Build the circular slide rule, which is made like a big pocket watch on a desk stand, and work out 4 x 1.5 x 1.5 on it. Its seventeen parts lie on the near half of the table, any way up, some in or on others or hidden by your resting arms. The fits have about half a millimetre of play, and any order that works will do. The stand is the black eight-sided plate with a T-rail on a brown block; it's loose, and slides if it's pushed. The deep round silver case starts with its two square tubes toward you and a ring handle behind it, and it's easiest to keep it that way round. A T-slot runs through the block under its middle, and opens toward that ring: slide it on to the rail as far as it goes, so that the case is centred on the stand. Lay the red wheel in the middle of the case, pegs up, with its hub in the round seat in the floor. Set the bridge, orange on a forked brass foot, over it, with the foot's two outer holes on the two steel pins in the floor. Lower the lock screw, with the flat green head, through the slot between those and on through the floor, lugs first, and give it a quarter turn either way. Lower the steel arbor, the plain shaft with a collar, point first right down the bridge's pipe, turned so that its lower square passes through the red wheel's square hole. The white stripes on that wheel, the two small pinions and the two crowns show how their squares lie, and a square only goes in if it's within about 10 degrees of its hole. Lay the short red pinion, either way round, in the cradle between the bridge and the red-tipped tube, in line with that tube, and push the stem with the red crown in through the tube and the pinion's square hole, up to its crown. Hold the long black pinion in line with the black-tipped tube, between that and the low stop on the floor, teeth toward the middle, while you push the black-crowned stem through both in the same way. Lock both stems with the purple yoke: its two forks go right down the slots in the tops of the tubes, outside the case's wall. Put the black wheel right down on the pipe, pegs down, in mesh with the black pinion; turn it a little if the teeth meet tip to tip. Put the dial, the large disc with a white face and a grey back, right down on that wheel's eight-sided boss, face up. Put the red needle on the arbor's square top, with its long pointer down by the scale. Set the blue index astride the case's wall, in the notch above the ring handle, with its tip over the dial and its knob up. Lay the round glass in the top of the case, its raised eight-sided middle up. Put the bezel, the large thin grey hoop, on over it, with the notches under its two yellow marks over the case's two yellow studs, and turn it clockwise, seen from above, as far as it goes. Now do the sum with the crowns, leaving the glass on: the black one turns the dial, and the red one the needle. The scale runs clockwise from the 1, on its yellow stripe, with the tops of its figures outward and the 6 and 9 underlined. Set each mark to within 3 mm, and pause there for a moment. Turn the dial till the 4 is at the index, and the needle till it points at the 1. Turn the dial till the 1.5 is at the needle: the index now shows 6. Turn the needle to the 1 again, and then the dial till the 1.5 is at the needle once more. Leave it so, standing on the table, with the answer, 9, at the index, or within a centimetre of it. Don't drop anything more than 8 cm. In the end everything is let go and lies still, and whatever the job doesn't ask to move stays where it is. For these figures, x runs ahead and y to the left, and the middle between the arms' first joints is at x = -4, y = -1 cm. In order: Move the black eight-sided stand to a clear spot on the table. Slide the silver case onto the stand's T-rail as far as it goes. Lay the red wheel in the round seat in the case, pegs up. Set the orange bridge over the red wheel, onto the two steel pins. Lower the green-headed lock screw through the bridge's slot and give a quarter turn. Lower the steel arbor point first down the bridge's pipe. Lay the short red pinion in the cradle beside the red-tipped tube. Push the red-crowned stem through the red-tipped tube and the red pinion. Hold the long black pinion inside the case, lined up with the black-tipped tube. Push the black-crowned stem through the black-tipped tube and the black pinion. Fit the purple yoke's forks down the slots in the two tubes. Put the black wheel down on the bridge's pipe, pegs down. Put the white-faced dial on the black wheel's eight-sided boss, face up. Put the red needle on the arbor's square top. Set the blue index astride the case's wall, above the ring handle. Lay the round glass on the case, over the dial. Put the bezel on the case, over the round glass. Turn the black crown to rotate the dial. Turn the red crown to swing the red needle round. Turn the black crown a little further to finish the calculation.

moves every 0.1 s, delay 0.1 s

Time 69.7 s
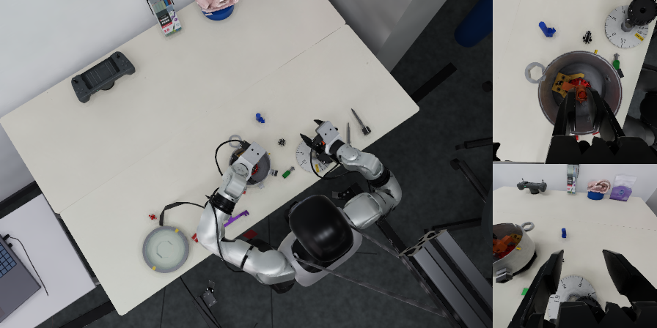C579 R543826344436543564571499571056e602823294 L500836316530588538578500437014e473792263

L497500503
L498500502
hold
L499502501
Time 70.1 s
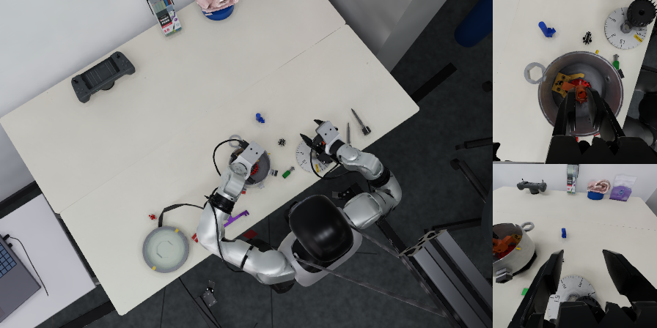C579 R543826344437543564571499571056e602823294 L499836317531587538578499437014e473793263

L499503501
L500505501
L500507500
L500509500
L500509500
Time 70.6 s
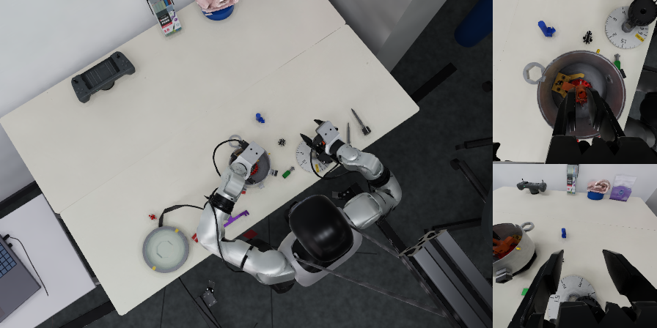C579 R543826344437543564571499571056e602823294 L499837317531587538578500437014e473793263

L500509500
L500506500
L501504500
L501503500
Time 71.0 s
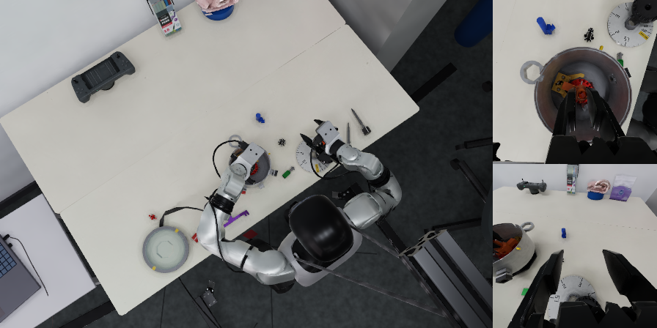C579 R543826344437543564571499571056e602823294 L499839317531587538578500437014e473794263

L501503500
L501503500
L501503500
L500500500
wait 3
R498504496500494497475 L500500500500500500514
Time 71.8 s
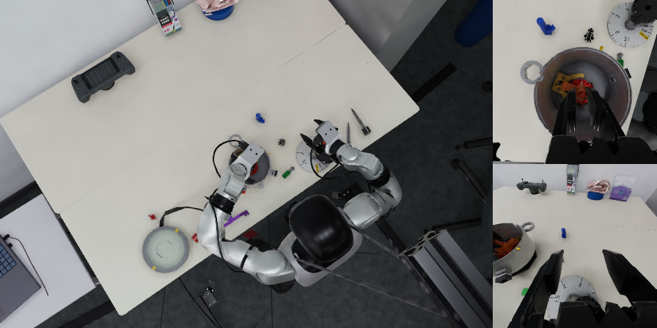C579 R543826344437543564571499571056e603822294 L499839317531587538578500437014e473794263

R496507492500488494475 L500500500500500500512
R495509490501483491486 L500500500500500500509
R494510489500481490500
R494511488500481489500 L498495498
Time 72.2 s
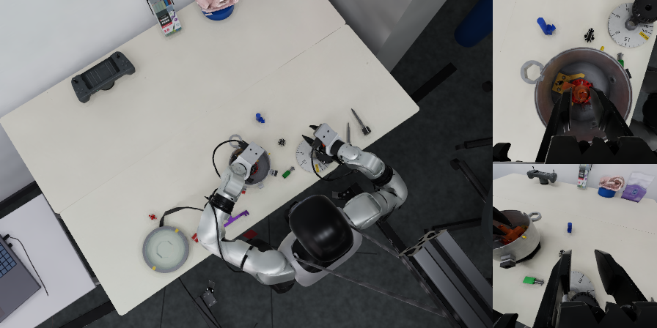C579 R542829341431550552556493582031e606818295 L499839317531587538578500437025e473794262

R493511488500481490500 L496489495
R494511488499481490500 L494480492502499499500
R494511488499481490500 L496473490504498496500
R495511489500481489500 L500473493508496491500
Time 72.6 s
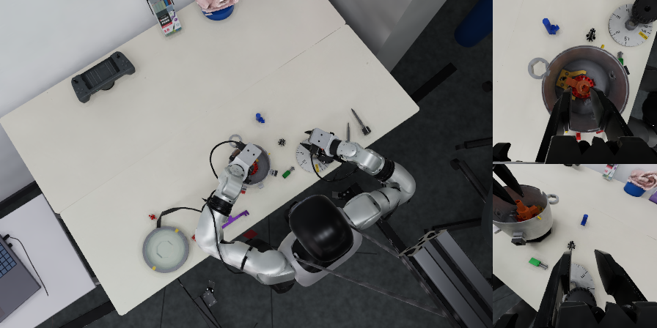C579 R540833336427560534533487593031e608811299 L496834315531586541579501439025e471793259

R494510489500481490500 L504476498511493487500
R494510489500481490500 L503482500513491485500
R494510489500481490500 L499482501514489485500
R495511489500480489500 L494483499514487488500
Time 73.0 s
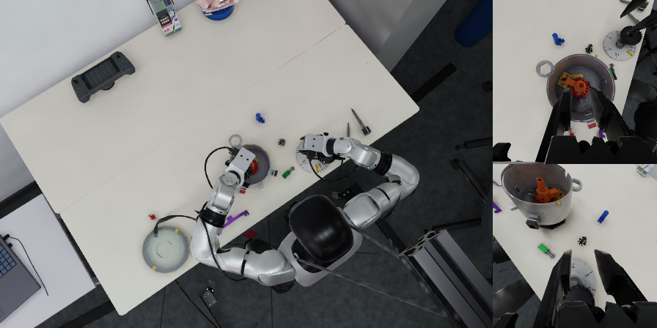C579 R538836332429569516508485599031e607805304 L496829314537575555585495448025e469795251

R496512489500480489500 L491484498514485489500
R497513488499481489500 L487485496513484491500
R497513488499481489500 L484485495513483492500
R497513489500481488500 L480487492512482494500
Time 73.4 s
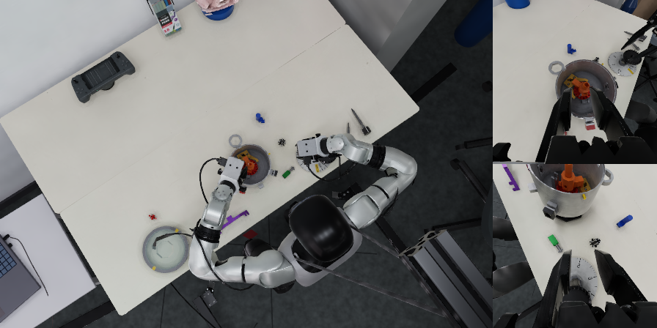C579 R536839327436577499481486597031e604801310 L491826312531563571594492466025e468799240

R497513489500481488500 L477488490512481495500
R498514489500481488500 L475489487511480497500e506504466
R498514489500481488500 L474488485510480498500e507501466
R498513489500481488500 L472490481509479500500
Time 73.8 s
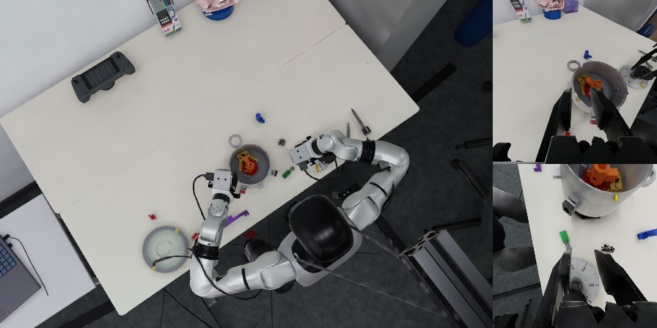C579 R534842322449585485456490589031e598800315 L482826307515554583599490489025e470799227

R498513490500481488500 L470489479509479502500
R498512491500482488500 L471491476508480503500
R498511492501483489500 L471491475507480504500
R499507496501489493500 L482490485506487504500
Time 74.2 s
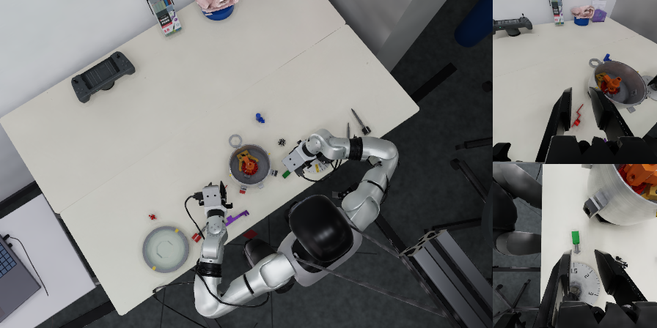C579 R533846318466590474436498577031e591801319 L472827297491550586599492515025e473797216

R500503500501495497500 L485491487505489505500
R499500503 L484494485504489505500
R497498503 L484500481502488504500
R497498503 L489496488502492504500
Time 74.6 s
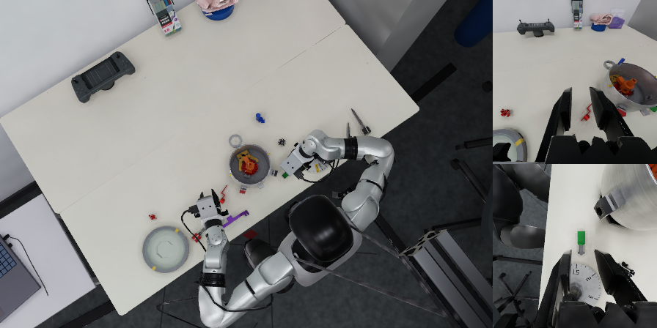C579 R533848317470591473433500574031e589801320 L467826292478546586596494528025e477796211

R497497503 L492498490501494504500
R497498503 L493503490500494503500
R498498502 L494506489499494503500
L496505491499496503500
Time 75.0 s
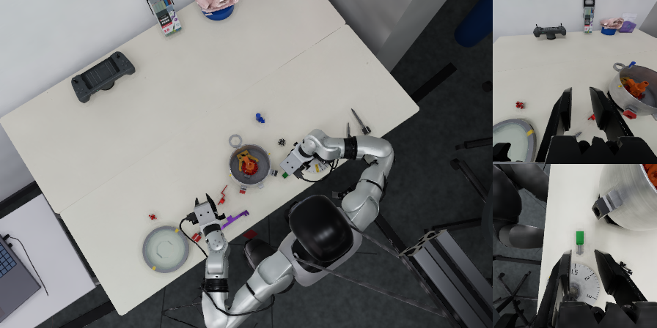C579 R533847318470592473433499574031e589801320 L463825289468543584593498537025e479797207

L497505491499496502500
L497504492499496502500
L498505492499497502500
L498505492499497501500
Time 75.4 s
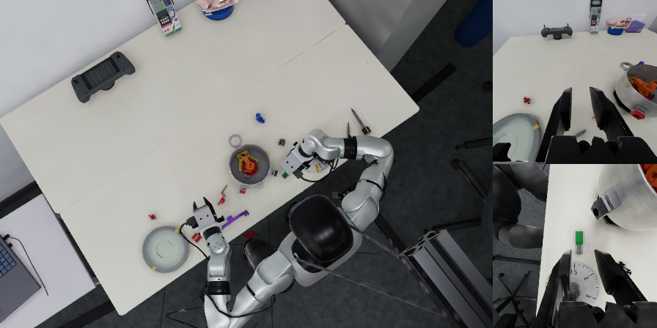C579 R533847318470592473433499574031e589801320 L462827286462542583591500541025e481799206

L499504494
L501502497
L502502498
L502503498
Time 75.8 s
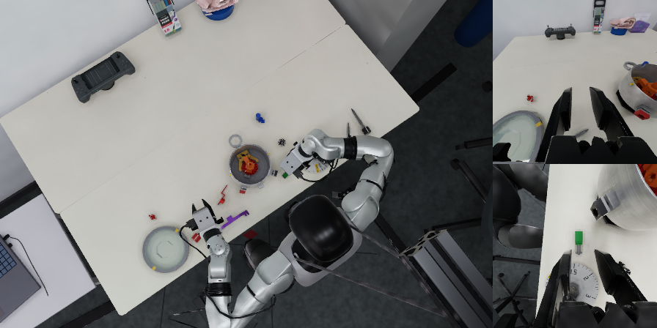C579 R533847318469591474433499574031e589801320 L461827285461542582590501543025e482799205

L502503498
L502503498
L502502499
hold
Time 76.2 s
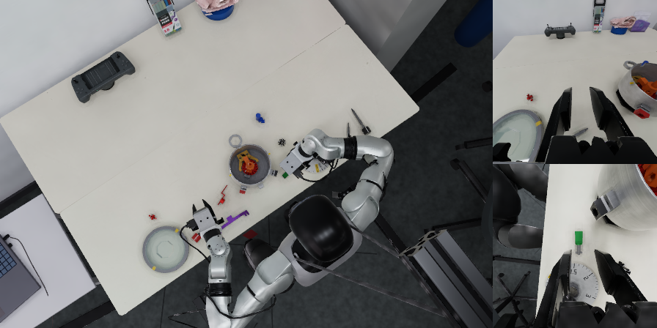C579 R533847318469592474433499574031e589801320 L461827285461542582590501543025e482799205

hold
hold
R503509501501500498492
R505516501502500497492
R507520501503500497500
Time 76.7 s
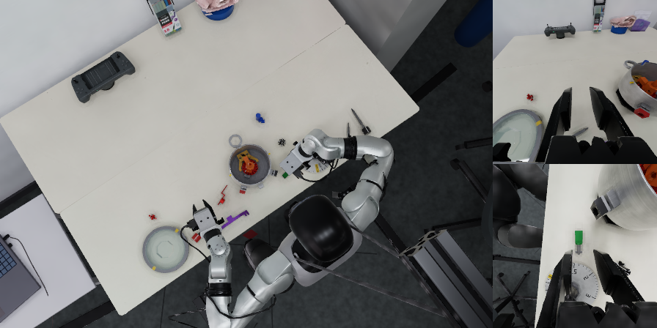C579 R533849318471592475432499574024e589801320 L461827285461542582590501543025e482799205

R505515500
R502513499
R500512498
R499513497
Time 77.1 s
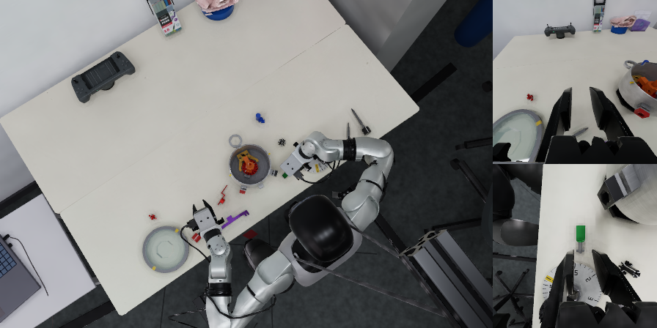C579 R534853318472593477432498574024e589803319 L461827285461542582590501543025e482799205

R499511497
R499511497
R500511496
R500511497
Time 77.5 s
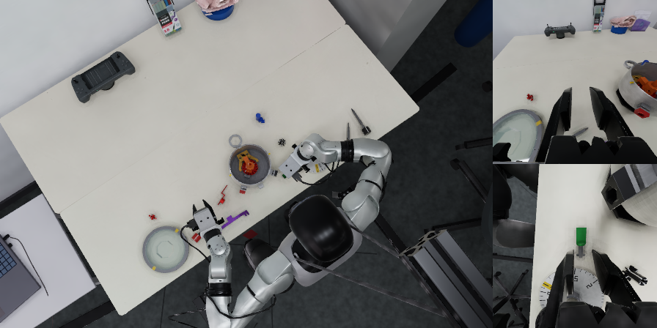C579 R533855318472593477432498574024e588805319 L461827285461542582590501543025e482799205

R501508497499500499476
R501506498499500499476
R501504498499500499489
R501504498499500499495
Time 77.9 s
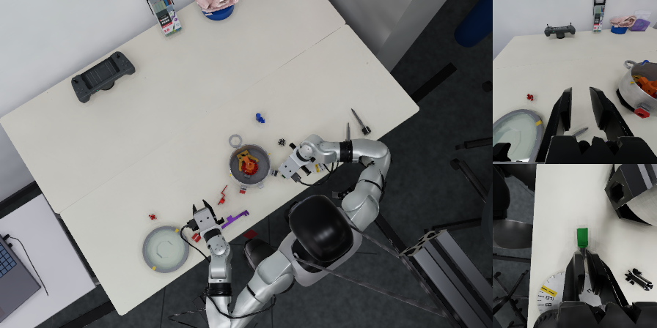C579 R533857318472593476432498574006e588805319 L461827285461542582590501543025e482799205

R502504498499500499495
R502504498499500499495
R502504498
R502504498
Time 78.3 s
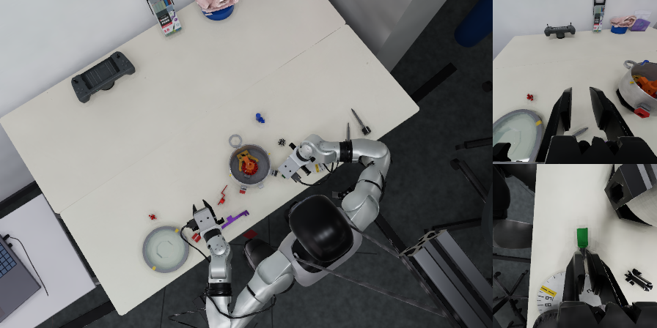C579 R533857318472593476432498573006e588805319 L461827285461542582590501543025e482799204

R502504498
R502504498
R502503498
R502503498
R502504498
R502504498
R502497498 L503495503505505503500
R502490497 L507489506510509506500
R500477500497501501495 L508483509515513509500
R495466504496502505495 L509481510516514510500
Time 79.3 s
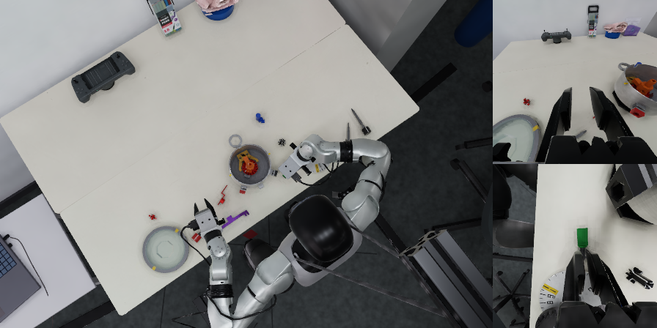C579 R533854317472593476433499574006e588804319 L463825287466533588594501535025e484801203

R491460508493503509495 L508483509514514510500
R489458508491503512495 L508486508511513509500
R488459510491503512495 L507488507510511508500
R485458509492503512495 L507490506509511508500
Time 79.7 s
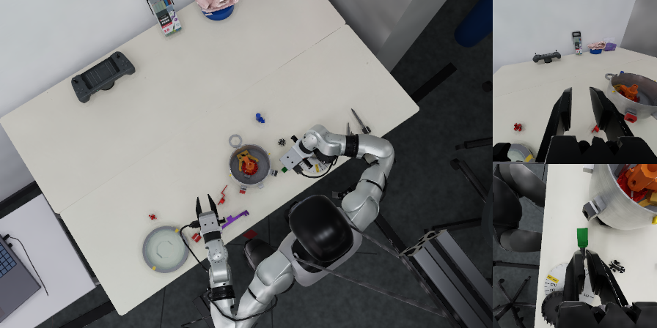C579 R531841320462587469436499577006e589800320 L466820290478516596598506521025e486805203

R482457506491503512495 L507491506509511509500
R483459505491503511495 L507491506508511509500
R475466499490501511500 L508491506508511509500
R468473495490500511500 L508492506508512509500
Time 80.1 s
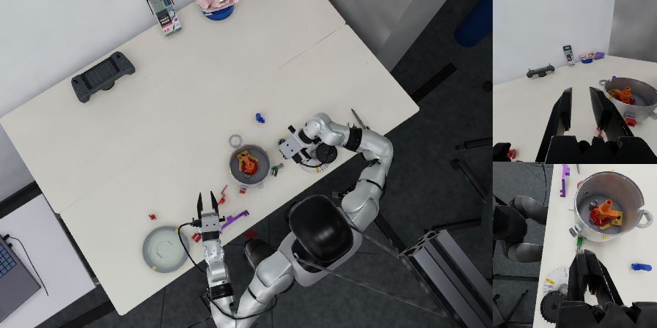C579 R524829322450578462438499578000e587799321 L468817292490504599599514509025e486808204

R469480492491499510500 L507493505507511509500
R500500500500500500500 L500500500500500500500
R500500500500500500500 L500500500500500500500
hold
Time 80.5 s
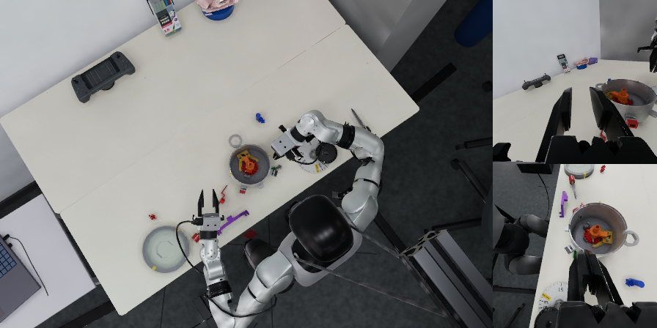C579 R520826321447574458438500578000e582800323 L469817293496501600598519504025e486810205

R493496497 L500496502502501501500
R499497501
R499497500
R499497500
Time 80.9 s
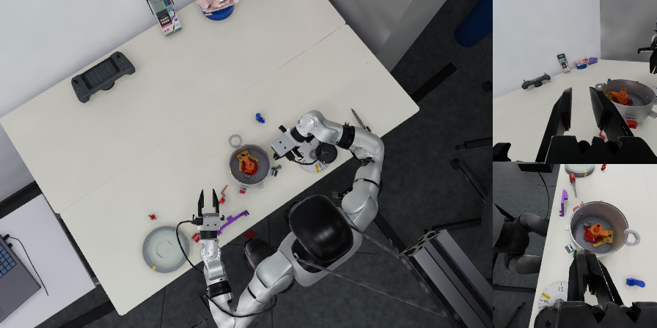C579 R518826320447573456437500578000e583800322 L469816293497500600598519503025e486810205

R501503500500501502531
R502510500499503502531
R505520501498505504522
R506526502498506506500
R507529503498507507500
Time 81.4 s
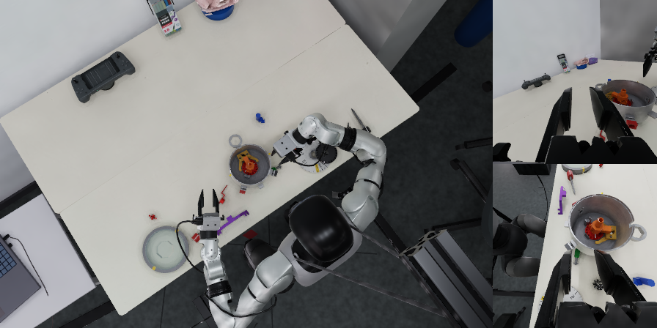C579 R520834320443570457442502581030e586804320 L469815293497499600598519503025e486810206

R506526503499507507500
R505522505500507506500
R503519504500505505500
R501510503501503503500
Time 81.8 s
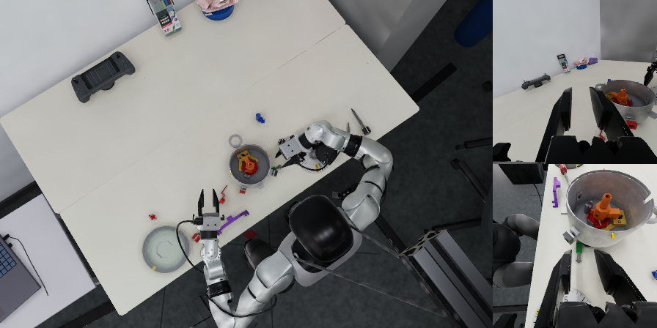C579 R523843321435565461448501586030e591809316 L469815293497499600598519503025e486810206

R501509502501503503500
R503509501500503502500
R503510501499502502500
R502508501500502502500
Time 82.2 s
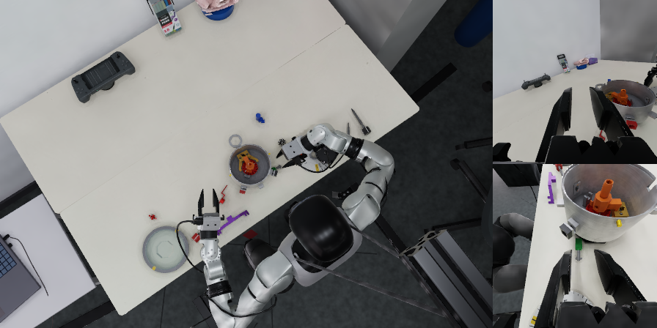C579 R523846321433564463451500587030e592811314 L469815293497499600598519503025e486810206

R502508501
R502508500500502502500
R502508501499502502500
R502507500
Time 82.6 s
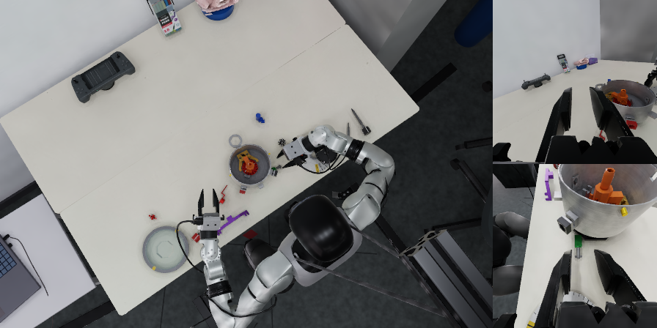C579 R524849321431563464453500588030e593812313 L469815293497499600598519503025e486810206

R501503500
hold
hold
hold
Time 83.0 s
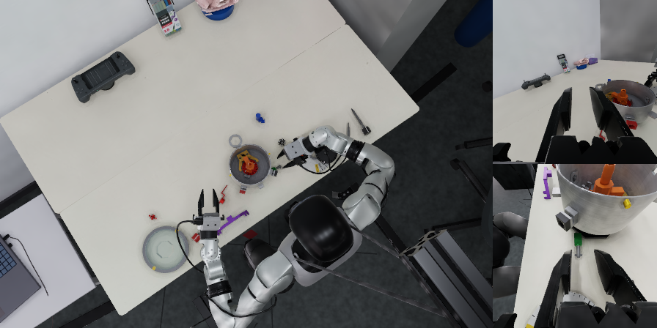C579 R524850322430562464454499589030e593813312 L469815293497499600598519503025e486810206

hold
hold
hold
hold
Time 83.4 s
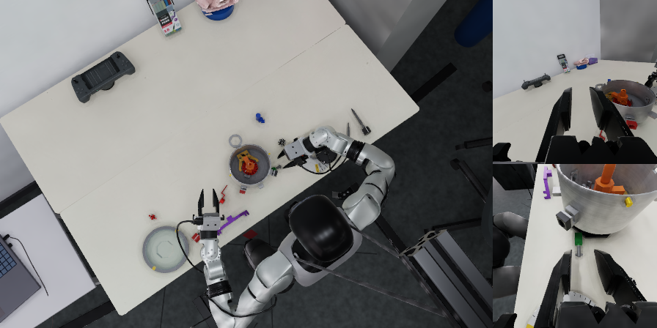C579 R524850321430562464454500589030e593813312 L469815293497499600598519503025e486810206

hold
hold
R495505496499500501500
R491510492499500502500
R489513490499499503500
